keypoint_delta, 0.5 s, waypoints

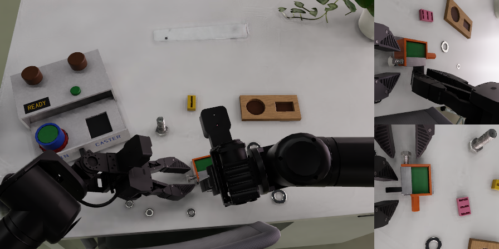R 74 719 227, -5 98 21, 97 0 25, 34. L -3 721 238, 74 64 19, 25 0 -97, 37. Camera 767, 0 88 47, 100 0 0

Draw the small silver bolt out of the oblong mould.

R500503501532500509467500492 L501502501492500536510500464
